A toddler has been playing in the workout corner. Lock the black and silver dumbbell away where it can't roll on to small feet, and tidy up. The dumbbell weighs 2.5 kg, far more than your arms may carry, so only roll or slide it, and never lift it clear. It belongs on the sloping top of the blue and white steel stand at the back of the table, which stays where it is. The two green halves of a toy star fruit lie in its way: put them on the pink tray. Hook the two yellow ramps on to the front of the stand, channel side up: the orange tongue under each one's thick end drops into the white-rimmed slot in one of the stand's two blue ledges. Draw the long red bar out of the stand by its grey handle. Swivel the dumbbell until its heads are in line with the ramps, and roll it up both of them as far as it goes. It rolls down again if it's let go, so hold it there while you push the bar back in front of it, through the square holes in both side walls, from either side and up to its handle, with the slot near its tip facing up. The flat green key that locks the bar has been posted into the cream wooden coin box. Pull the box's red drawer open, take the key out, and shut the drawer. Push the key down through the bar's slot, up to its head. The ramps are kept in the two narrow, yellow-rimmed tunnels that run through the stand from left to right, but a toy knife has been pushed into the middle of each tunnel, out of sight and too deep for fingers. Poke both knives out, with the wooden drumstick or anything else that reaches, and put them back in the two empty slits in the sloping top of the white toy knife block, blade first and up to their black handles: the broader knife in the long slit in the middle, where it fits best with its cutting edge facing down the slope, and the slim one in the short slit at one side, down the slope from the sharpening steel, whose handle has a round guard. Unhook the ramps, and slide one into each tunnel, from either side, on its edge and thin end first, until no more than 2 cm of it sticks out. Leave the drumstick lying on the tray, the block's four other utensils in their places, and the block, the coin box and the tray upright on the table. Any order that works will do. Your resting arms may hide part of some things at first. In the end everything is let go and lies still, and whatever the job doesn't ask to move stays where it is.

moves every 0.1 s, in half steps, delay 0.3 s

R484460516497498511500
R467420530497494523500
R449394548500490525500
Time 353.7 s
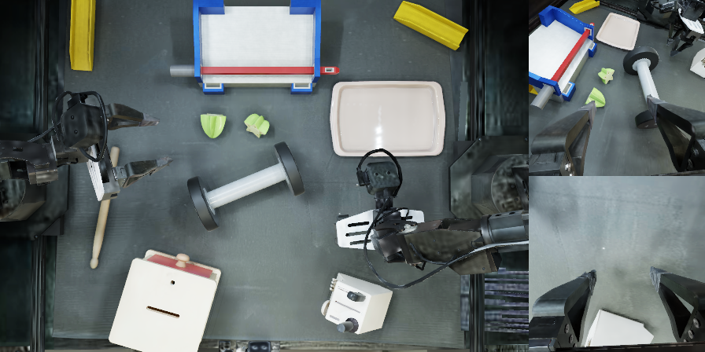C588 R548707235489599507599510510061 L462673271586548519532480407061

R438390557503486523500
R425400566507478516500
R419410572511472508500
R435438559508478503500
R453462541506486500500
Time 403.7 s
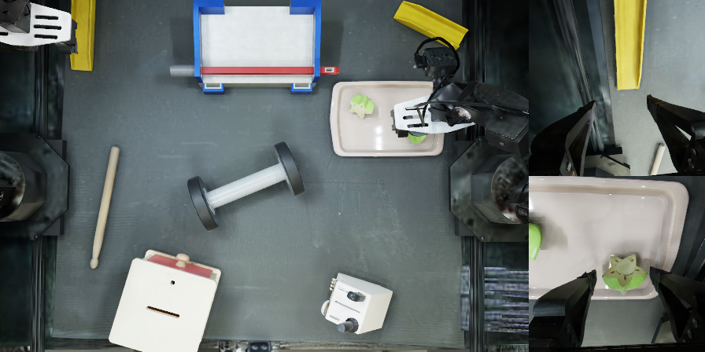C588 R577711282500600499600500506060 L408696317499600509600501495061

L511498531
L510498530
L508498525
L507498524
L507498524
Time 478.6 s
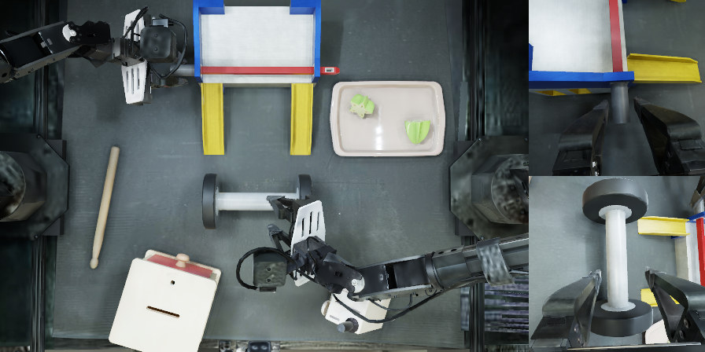C588 R504690242443572540500452587049 L466701306565576501502499400030

hold
L500500500500500500470
L501500501500500500470
L500500500500500500481
L500500500500500500481
L501500501500500500481
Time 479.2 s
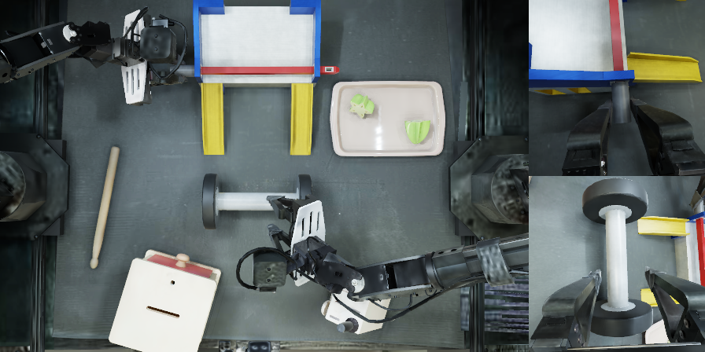C588 R504690242443572540500452587049 L466701306564576501502499400019

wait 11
L470498501
L439500501
L417498501
L408500501
L407500500
L409498500
L412496500
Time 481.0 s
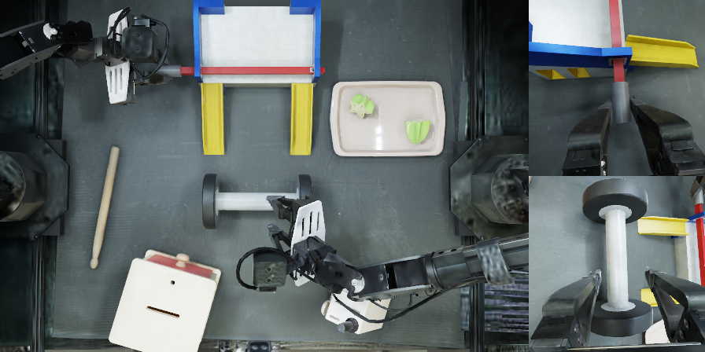C588 R504690242443572540500452587049 L455701306564577500502499400019

L411498499
L412498500
L412498497
L412498497
L411498496
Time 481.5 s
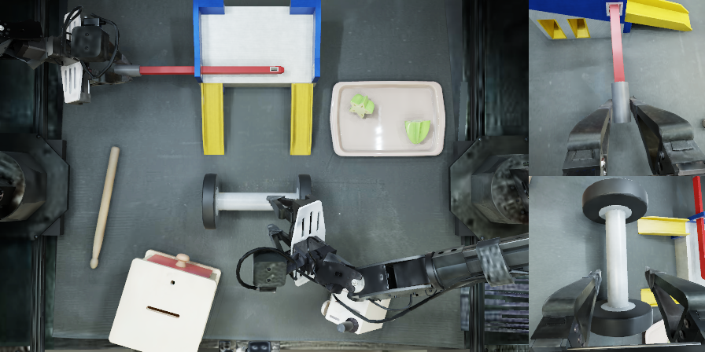C588 R504690242443572540500452587049 L436701306564577500502499400019

L412500494
L415500494
L415500494
L414500493
L415498494
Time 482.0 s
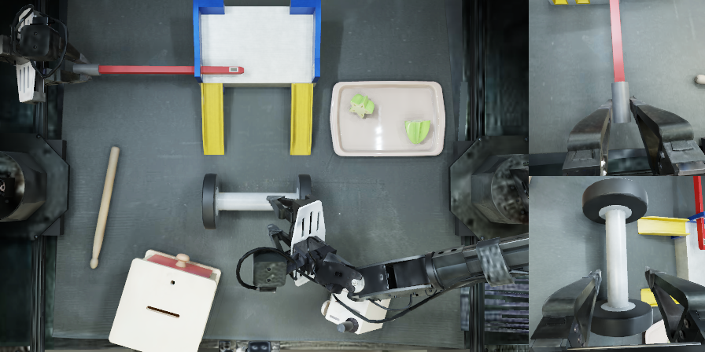C588 R504690242443572540500452587049 L418701306564577500502499400019

L415498497
L429504523501502501490
L441508548
L462508547501500501490
L479510555500500503490
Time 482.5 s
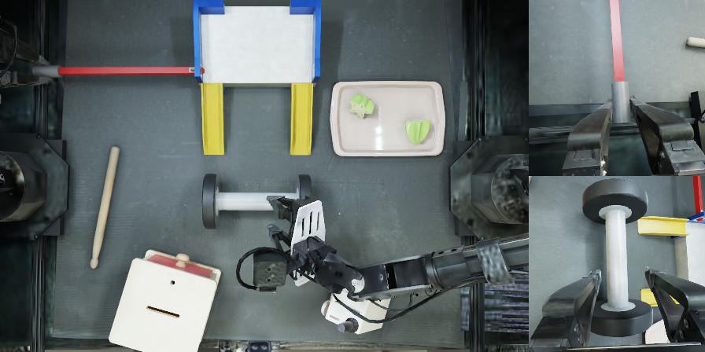C588 R504690242443572540501452587049 L400701306564577500502498400019

L491510562
L497510565501500504490
L503508554
L503504534
L504502527
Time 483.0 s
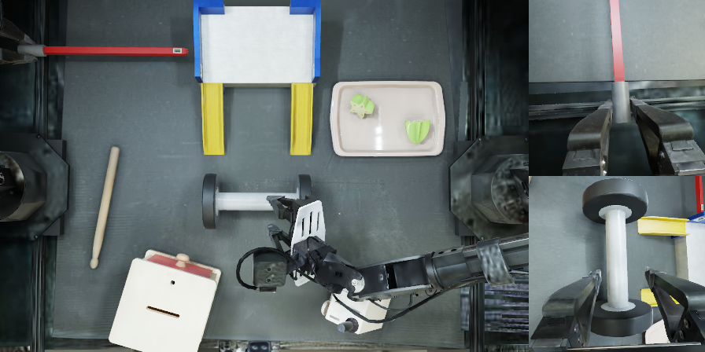C588 R504690242443572540501452587049 L394704319562578499502498400019

L507500527
L510502527
L510500524
L508500523503500500490
L507498521
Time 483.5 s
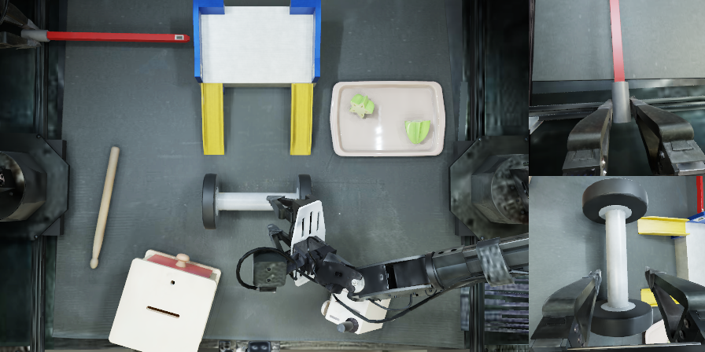C588 R504690242443572540501452587049 L395706325561579499502498400019

L507498521
L507498521
L507496516
L503496511
L501496507
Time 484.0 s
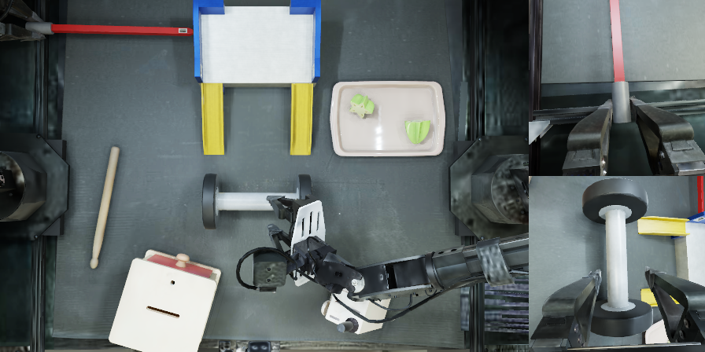C588 R504690242443572540501452587049 L396707329561579499501498400019

L500494506
L501492504
L501494504
L500494506
L501494504
L499494501
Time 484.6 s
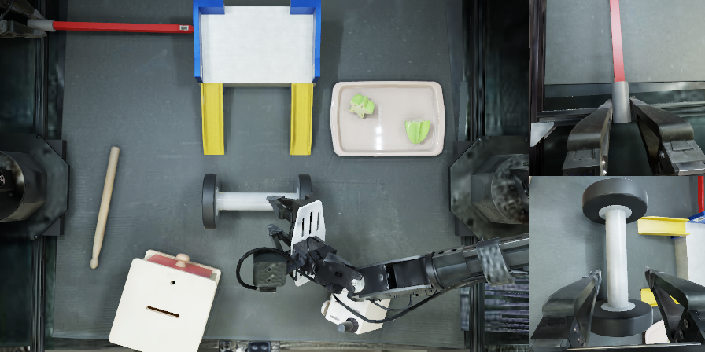C588 R504690242443572540501452587049 L397707329561579499502498400019

L500496500
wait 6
L504500501500500503490
L513502501
L517502503
L520504500
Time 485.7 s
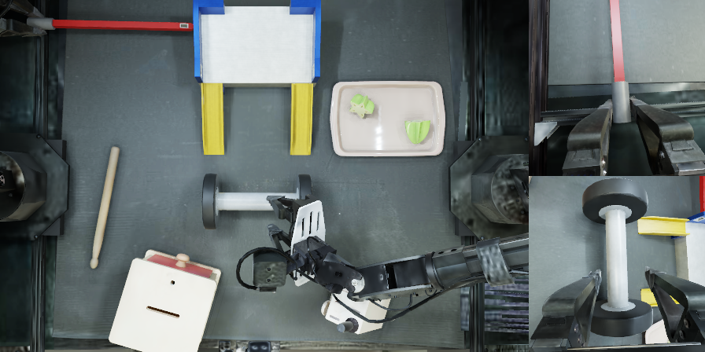C588 R504690242443572540501452587049 L397707330561579500502499400019

L518504501
L518504501
L520504500
L520504500499500501490
L516504499
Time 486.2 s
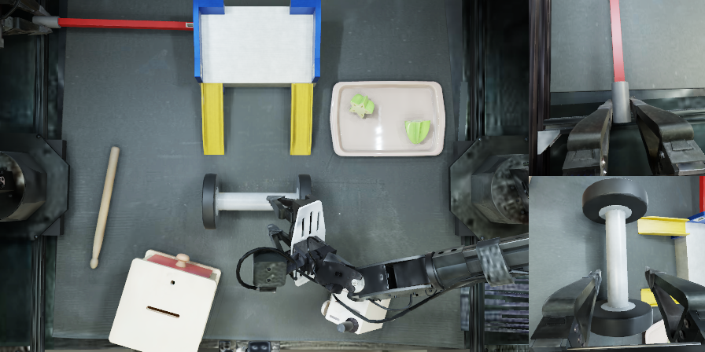C588 R504690242443572540501452587049 L400707331560580500502499400019

L516506499
L517508497
L518508496
L520510494
L518512493
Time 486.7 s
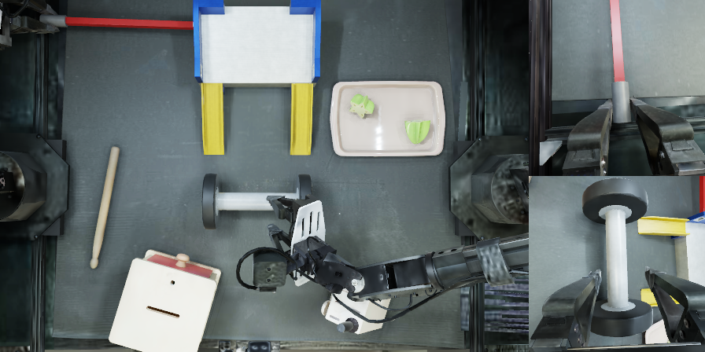C588 R504690242443572540501452587049 L403707332560580501501500400019

L520514489
L518514490
L520516489
L518514490
L517514489
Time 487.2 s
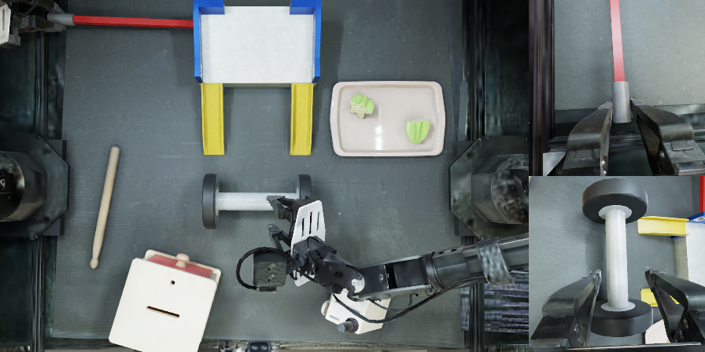C588 R504690242443572540501452587049 L407707332560580501501501400019

L517514489
L520514489494498500490
L520514489
L520516489494498500490
L518514490
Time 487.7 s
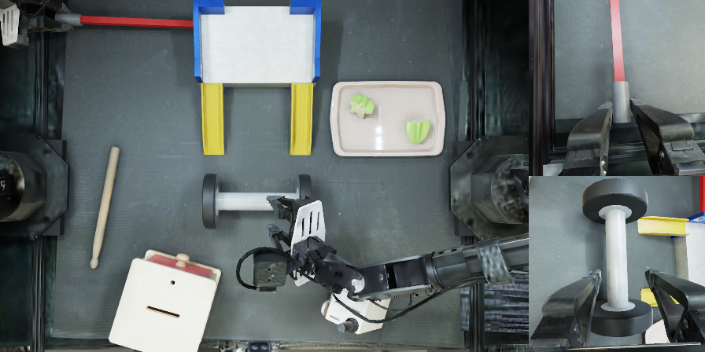C588 R504690242443572540501452587049 L410708332560580502501501400019

L518514487494498500490
L517514489494498500490
L516514490494498500490
L517514489494498500490
L518514487494498500490
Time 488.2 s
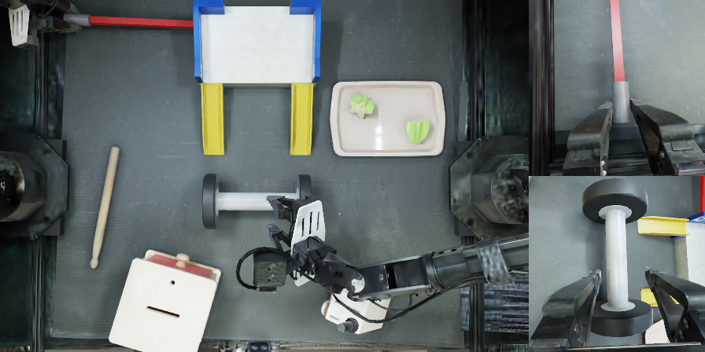C588 R504690242443572540501452587049 L414708332560580502501501400019

L518514490494498500490
L518514490494498500490
L518514490
L517516489494498500490
L518514490
